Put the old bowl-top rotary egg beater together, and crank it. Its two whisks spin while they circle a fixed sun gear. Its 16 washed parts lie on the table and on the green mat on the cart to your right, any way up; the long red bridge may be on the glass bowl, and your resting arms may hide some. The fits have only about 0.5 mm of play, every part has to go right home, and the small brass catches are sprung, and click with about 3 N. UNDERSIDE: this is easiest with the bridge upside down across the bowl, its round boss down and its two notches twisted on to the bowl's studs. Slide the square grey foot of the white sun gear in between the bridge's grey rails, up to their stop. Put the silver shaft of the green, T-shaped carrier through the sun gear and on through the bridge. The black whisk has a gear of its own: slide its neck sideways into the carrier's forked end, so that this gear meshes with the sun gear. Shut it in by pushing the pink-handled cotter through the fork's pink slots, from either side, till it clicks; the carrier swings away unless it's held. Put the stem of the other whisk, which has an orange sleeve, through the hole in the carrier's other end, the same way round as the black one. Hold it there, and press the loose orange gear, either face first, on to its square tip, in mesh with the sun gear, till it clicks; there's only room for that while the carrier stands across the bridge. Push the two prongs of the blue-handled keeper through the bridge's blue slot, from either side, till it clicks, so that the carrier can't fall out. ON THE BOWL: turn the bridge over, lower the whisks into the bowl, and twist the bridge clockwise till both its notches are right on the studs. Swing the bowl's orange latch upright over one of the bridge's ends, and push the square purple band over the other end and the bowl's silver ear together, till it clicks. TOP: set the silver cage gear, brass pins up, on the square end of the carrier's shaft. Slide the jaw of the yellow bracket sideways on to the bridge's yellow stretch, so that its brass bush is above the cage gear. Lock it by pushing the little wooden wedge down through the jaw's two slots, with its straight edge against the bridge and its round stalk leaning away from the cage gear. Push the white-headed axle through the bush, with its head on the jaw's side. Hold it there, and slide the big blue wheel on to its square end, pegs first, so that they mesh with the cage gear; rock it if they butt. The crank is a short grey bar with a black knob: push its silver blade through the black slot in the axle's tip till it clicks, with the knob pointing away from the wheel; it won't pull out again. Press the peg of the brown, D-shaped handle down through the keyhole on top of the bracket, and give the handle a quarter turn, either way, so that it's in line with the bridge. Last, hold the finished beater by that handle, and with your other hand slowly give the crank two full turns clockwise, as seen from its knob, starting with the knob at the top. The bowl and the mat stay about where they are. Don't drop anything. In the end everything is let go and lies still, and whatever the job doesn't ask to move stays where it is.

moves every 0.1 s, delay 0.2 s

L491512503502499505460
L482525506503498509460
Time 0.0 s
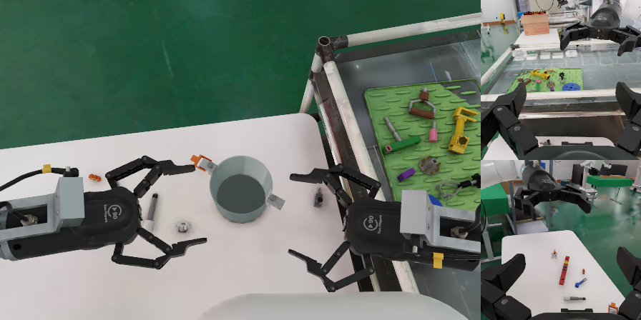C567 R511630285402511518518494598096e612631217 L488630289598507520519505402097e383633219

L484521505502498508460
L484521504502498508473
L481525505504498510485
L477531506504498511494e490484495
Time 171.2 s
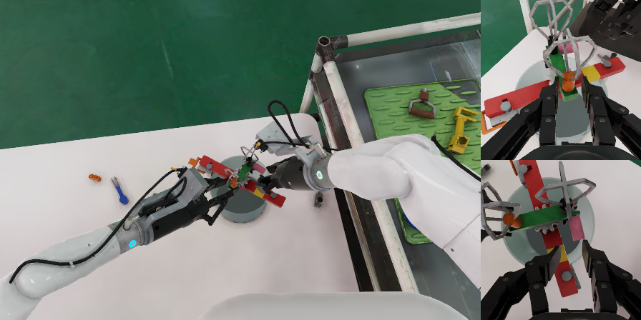C567 R513715332464588532574506567025e581611259 L494715325569549553562498422025e395643226

L496497497
L493495495
L491495495
L494498497
L496498497
L496497497
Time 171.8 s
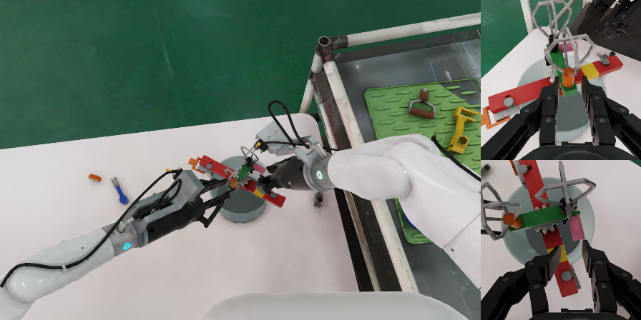C567 R513715332464588532574506567025e581611259 L491713324569549553562498421025e392642225

L494496497
L493497496
L494497497
L497498499
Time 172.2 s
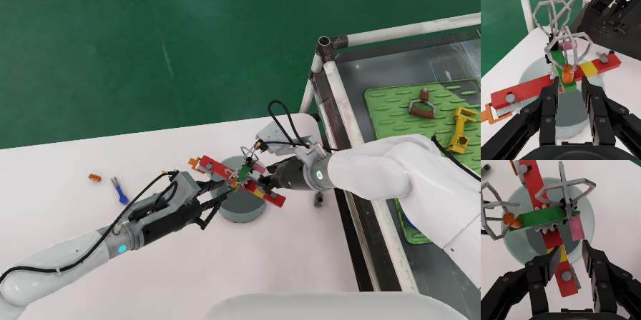C567 R513715332464588532574506567025e581611259 L490712322569549553562498421025e391641224

hold
hold
hold
hold
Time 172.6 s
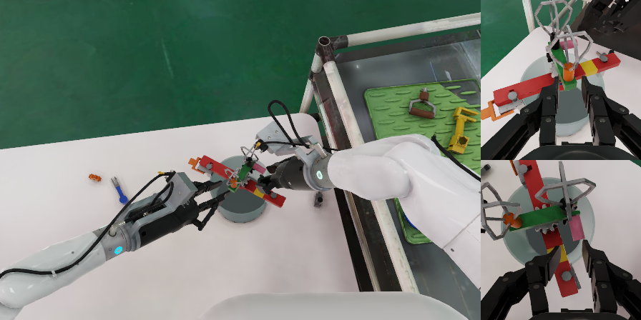C567 R513715332464588532574506567025e581611259 L489711322569549553562498422025e389640222

L489492492
L479485484500501499500
L481490489
L477499495499498500519
L471502496499497501519
L463505497499496502513
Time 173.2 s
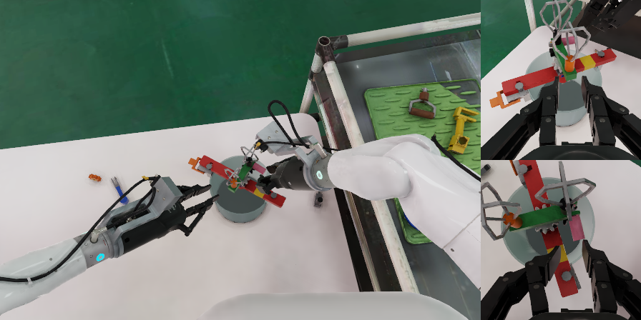C567 R513715332464588532574506567025e581611259 L483708318569549553562498421028e385637217

L465508500499495503500
L465512503499494504500
L464512506500493504500
L478508503500496502500
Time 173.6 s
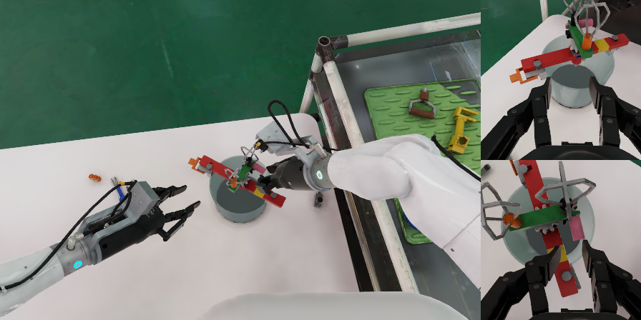C567 R513715332464588532574506567025e581611259 L469710317565552556566498425043e381635212

L478509504501496503500
L472512506501494504500
L465516507500493505500
L479509505500496503500
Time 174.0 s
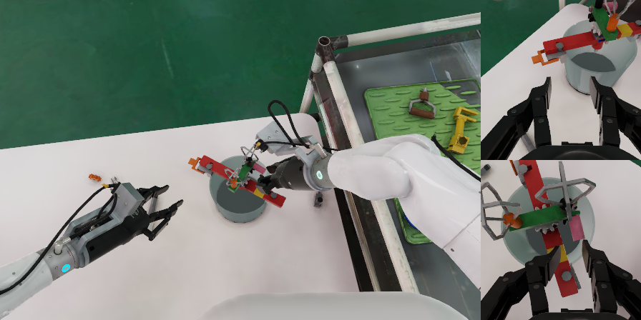C567 R513715332464588532574506567025e581611259 L457715319557555562572503431043e380634209

L478511504500495504500
L472515505500493505500
L465517507500493506500
L480509505500496504500
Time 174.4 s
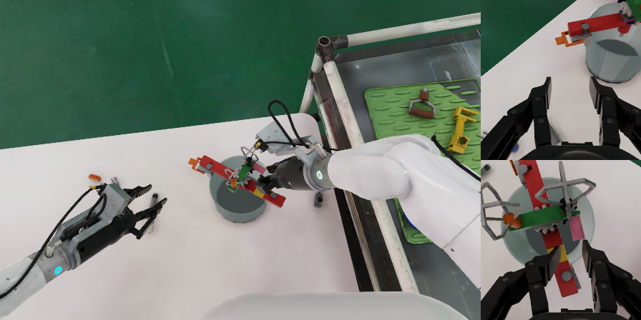C567 R513715332464588532574506567025e581611259 L449719321550557565577506436043e379633208

L479510506500495505500
L474511510501494506500
L466513512501492507500
L465515513501491507500
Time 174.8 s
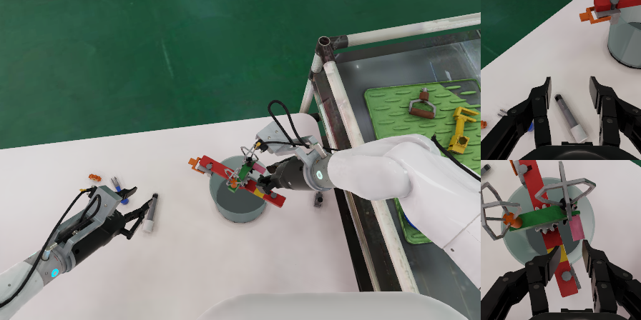C567 R513715332465588532574506567025e581611259 L439725322541561568581510443043e378630209

L465514514501491508500
L467514514500491507500
L482507510500495504500
L482508510501496503500
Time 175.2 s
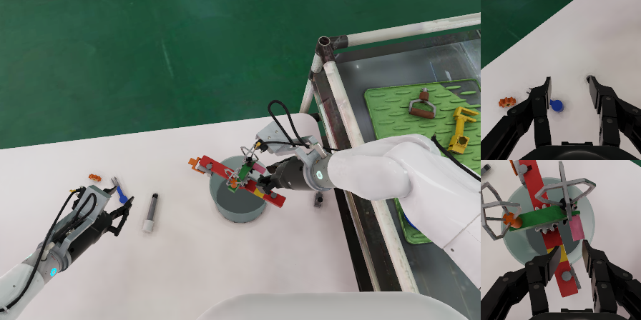C567 R513715332465588532574506567025e581611259 L423733326524565572587519454043e378625218

L476513512501495503500
L469518512500494504500
L484511506500497502500
L485512507500496502500
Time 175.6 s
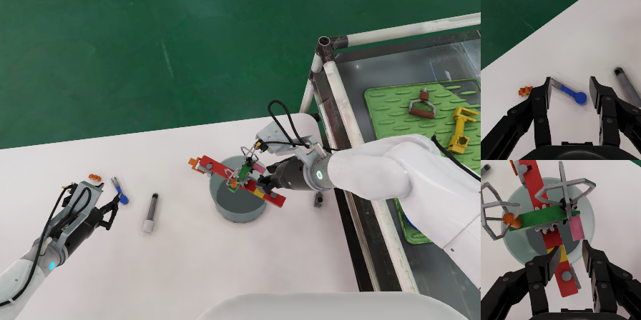C567 R513715332465588532574506567025e581611259 L415736329517565574588523459043e380626221

L479518509500495504500
L472521511500493505500
L476521511500493505500
L482519510501494505500
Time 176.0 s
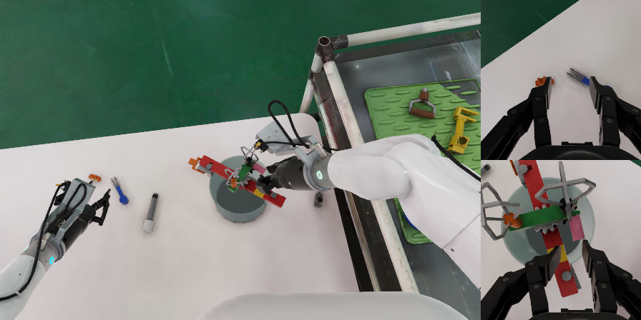C567 R513715332465588532574506567025e581611259 L406742333509566575590527466043e383630223

L488516509501495504500
L490514506500495503500
L494508504500497502500
L498506505500498502500
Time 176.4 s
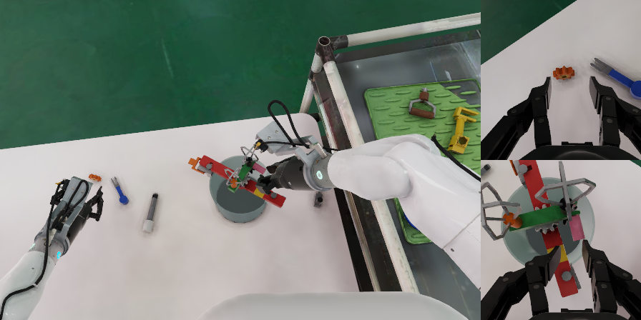C567 R513715332465588532574506567025e581611259 L398749336498565576591533474043e389636227

L497506507
L500507507500498501500
L499505506
L501506505500498501500
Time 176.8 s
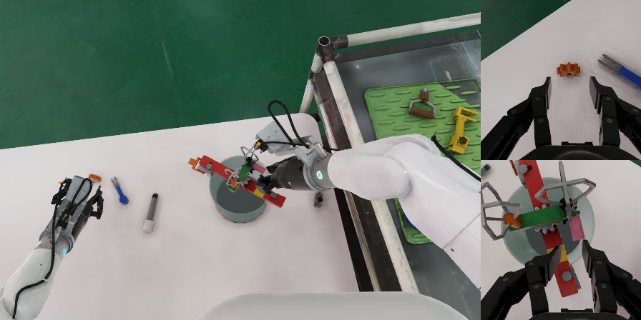C567 R513715332465588532574506567025e581611259 L396752338494565575591535477043e393639229

L499506505
L501507505500499501500
L500505503
L502502501
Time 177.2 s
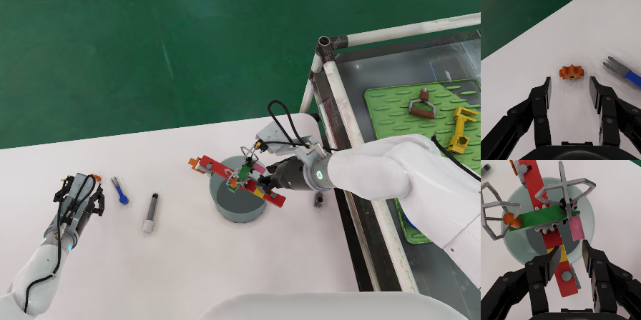C567 R513715332465588532574506567025e581611259 L395754340491565575591537479043e396641231

L502501499
hold
hold
hold
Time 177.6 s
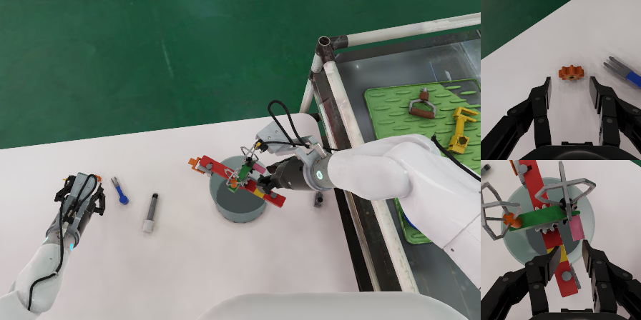C567 R513715332465588532574506567025e581611259 L395755341491565575591537479043e398642232

hold
L500502501500498501500
L501504502500497501500
L504506506
L501504511
L500505509
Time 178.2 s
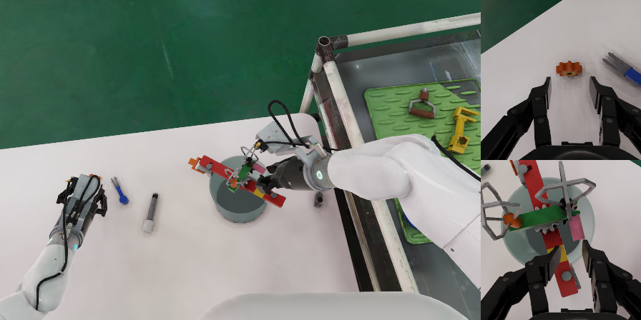C567 R513715332465588532574506567025e581611259 L395757340488566575591538481043e400643232

L503505503
L503505503
L501505505
L502505505
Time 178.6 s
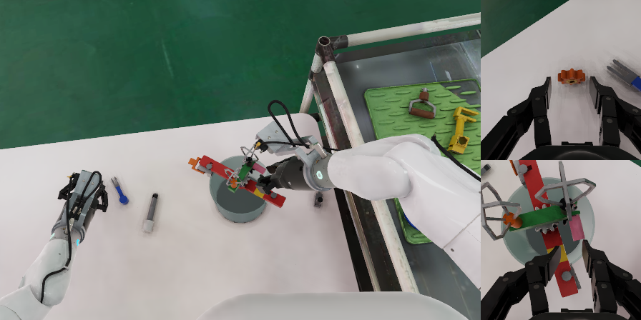C567 R513715332465588532574506567025e581611259 L395758343488565575591538482043e403646233

L503506505
L502504503
L503502501
L503501500500500500460
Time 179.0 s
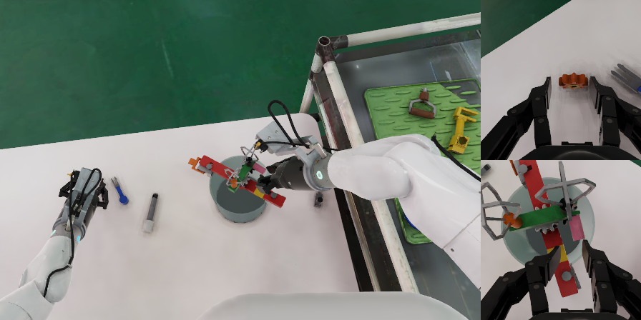C567 R513715332465588532574506567025e581611259 L394759346488565575591538482043e407648234

L502501500500500500460
L502501500500500500467
L501501499500500500467
L501500499500500500467
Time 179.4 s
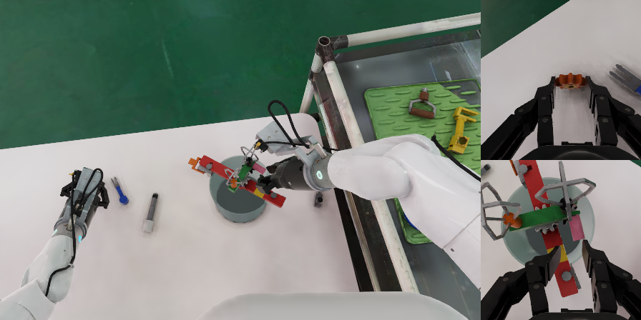C567 R513715332465588532574506567025e581611259 L395760346488565575591538482033e407648234

hold
hold
hold
hold
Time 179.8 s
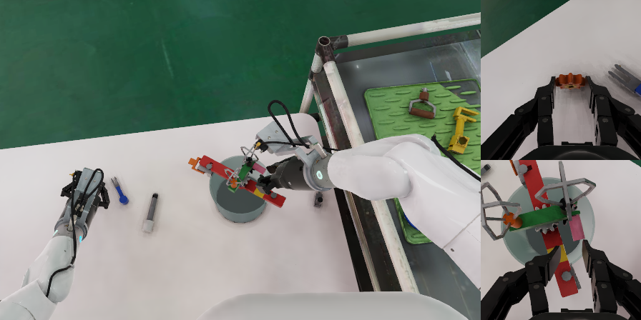C567 R513715332465588532574506567025e581610259 L395760346488565575591538482033e407648234

R505487495 L500489500500499497490
R510474491499501501500 L500478500500497495490
R510479495498507504500 L498476502501493489490
R507491499496514508500 L497480503501490485490
R502498499494515509500 L503486500499491483490
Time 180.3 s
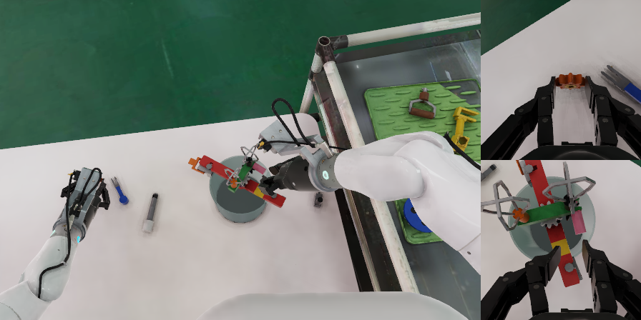C567 R514710330464588531575508565025e585608258 L397756344490566574593533483033e402644234

R501499499494515510500 L509485501499491482490
R499498499494515510500 L511484500499491482490
R500500497493515510500 L512484499499490483490
R499499498493514510500 L515484498498490483490
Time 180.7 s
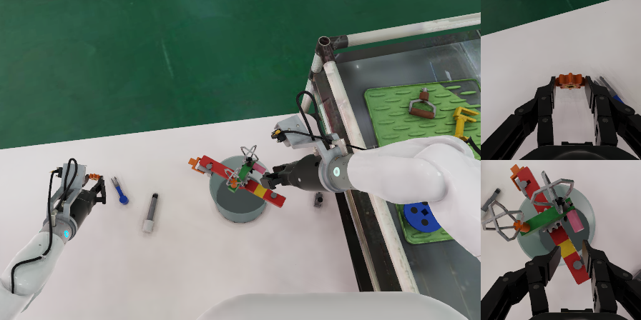C567 R515708329460586532585523547025e589608255 L399752343497569572599509496033e395637233

R499499499493515510500 L517485496498490483490
R499500499493515510500 L518485495497490483490
R498500498493514510500 L520485494497491483490
R498500497492514511500 L522484495497490483490
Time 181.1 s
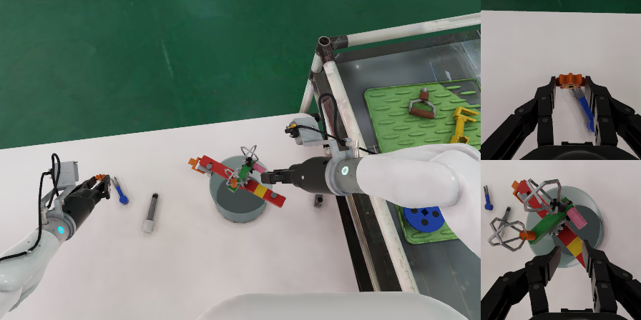C567 R515708328455583532589539525025e592611253 L406747340504571570598485510033e390631232

R498500498492514511500 L523485493496490484490
R498500498492515510500 L526484493496490484490
R498500498492514510500 L525484493496490484490
R497500497492513510500 L525486492495490484490
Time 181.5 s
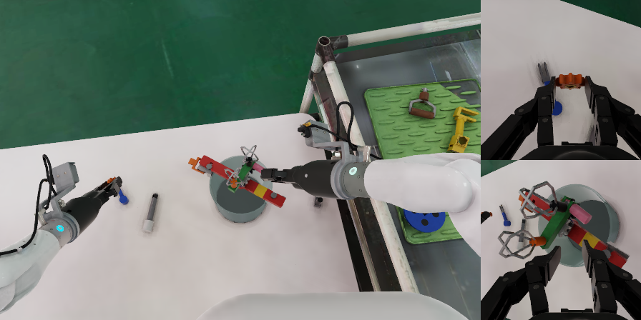C567 R514708327449580533585553501025e594613250 L416743336512573567590463524033e387626233

R498501498491514510500 L526486492495490485490
R497501498491513510500 L528486492494491484490
R497501498491513511500e503513493 L529486492493491484490
R497502498490514511500e503513492 L527486493493492484490
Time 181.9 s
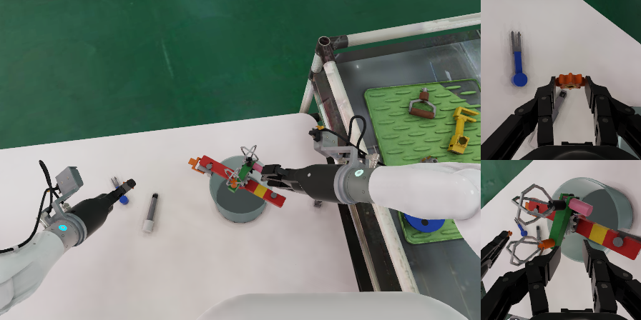C567 R512708326444576533573564476025e597616248 L430738331522575563572445541033e385620233

R497503496490514510500 L530487492493493484490
R496502496490513510500 L529488491492493484490
R496500498490512510500 L530487492491493485490
R497501499490512510500 L532487493490493485490
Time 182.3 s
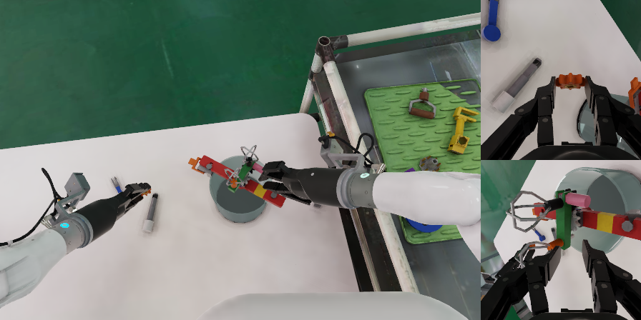C567 R510709325440573533559568456025e597620245 L439734327531575558556436553033e385615236

R497501498490512510500 L533487493490493485490
R496502497489512511500 L532488493490492486490
R497501499489512511500 L531489494490491487490
R496502498488512510500 L532489494490492487490
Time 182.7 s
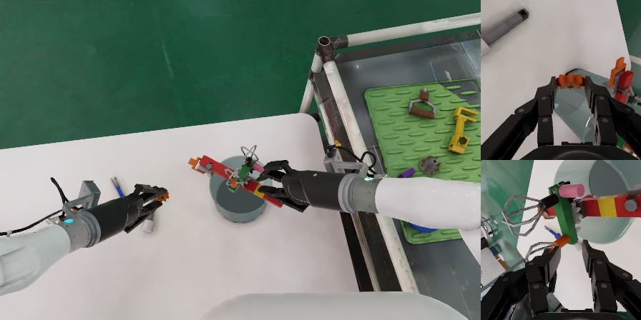C567 R509709324436569533540567437025e598623244 L451731322541576551534436568033e388609241

R495503496488512510500 L533490493489492488490
R494502497489511510500 L530491494489491489490
R495502498488511511500 L531490495489490489490
R496501499488511511500 L529492494489490489490
